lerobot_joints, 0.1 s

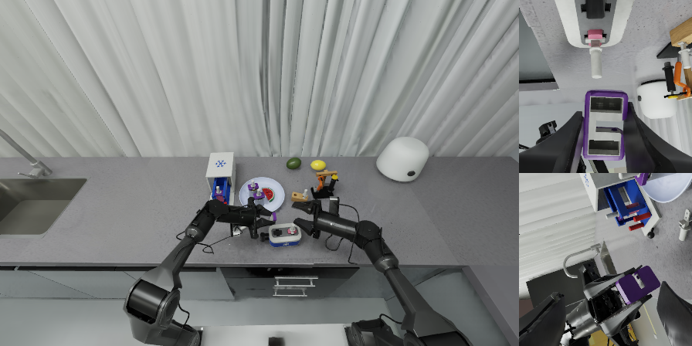R joints 6 71 -54 82 50 10, 306 -90 224, 50 83 -25, -34 -8 -94, 65. L joints -20 91 -77 -59 58 -91, 314 1 182, 14 -85 -51, 99 9 13, 29. Camera -64 31 822, 69 0 -73, -2 -100 -2
{"right_j1.pos": 6.4, "right_j2.pos": 70.7, "right_j3.pos": -53.7, "right_j4.pos": 82.2, "right_j5.pos": 49.9, "right_j6.pos": 10.4, "right_grip.pos": 66, "left_j1.pos": -19.9, "left_j2.pos": 90.6, "left_j3.pos": -76.9, "left_j4.pos": -59.0, "left_j5.pos": 58.1, "left_j6.pos": -90.9, "left_grip.pos": 29}

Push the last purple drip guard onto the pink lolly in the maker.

{"right_j1.pos": 6.4, "right_j2.pos": 70.7, "right_j3.pos": -53.7, "right_j4.pos": 82.2, "right_j5.pos": 49.9, "right_j6.pos": 10.4, "right_grip.pos": 66, "left_j1.pos": -19.9, "left_j2.pos": 91.6, "left_j3.pos": -78.0, "left_j4.pos": -69.8, "left_j5.pos": 59.5, "left_j6.pos": -98.0, "left_grip.pos": 0}
